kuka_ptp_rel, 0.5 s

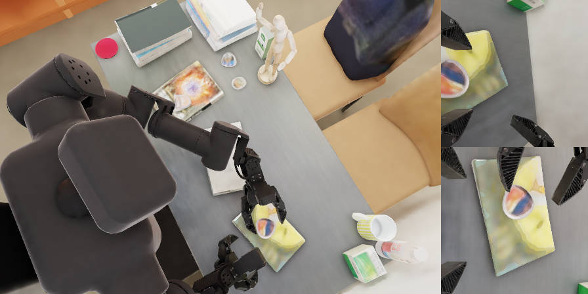R joints 53 -18 -15 -155 -45 68 -25, 200 -266 48, 47 1 -88, 2 -100 0, 108. L joints -20 9 -54 -97 -9 32 -53, 296 -223 73, -12 -83 -54, -99 14 0, 84. Camera 175 -134 1057, 11 20 -97, 88 -48 0

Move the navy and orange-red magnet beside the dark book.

L: PTP_REL {A1 -2.11, A2 -0.01, A3 -1.92, A4 0.71, A5 1.09, A6 1.07, A7 0.52}
L: GRIP(85.2)
